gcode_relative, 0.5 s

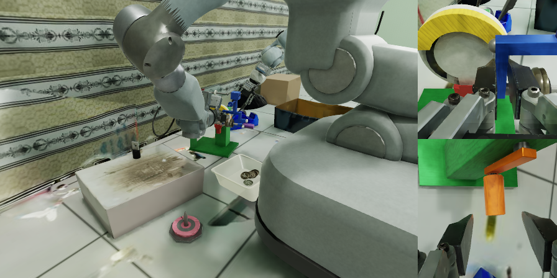R 472 -239 165, 32 48 -81, 81 30 50, 45. L 392 -66 189, 35 -90 -26, -93 -36 0, 10. Camera -261 684 518, 64 -65 -40, -71 -70 0

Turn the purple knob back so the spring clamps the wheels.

T1 G91 G1 X-0.1 Y-0.2 Z-0.5 A0.0 B0.0 C0.0 S45.0
T2 G91 G1 X19.2 Y7.5 Z0.4 A0.0 B0.0 C0.0 S0.0
